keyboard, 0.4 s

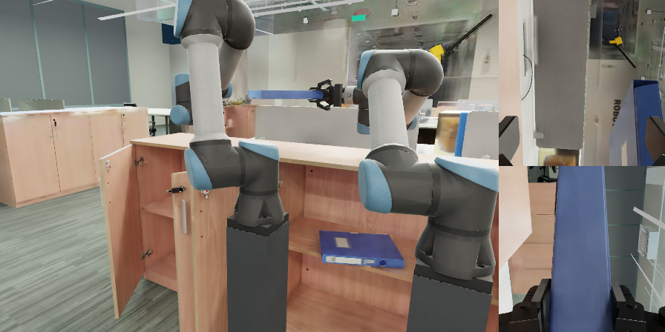R 284 15 1500, -81 0 59, 0 -100 0, 36. L -113 99 1500, 54 3 84, -1 -100 5, 85. Camera 678, 0 22 97, 100 0 0

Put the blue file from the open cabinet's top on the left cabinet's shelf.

R> x36 L> d82 r59 s43 i2 e14
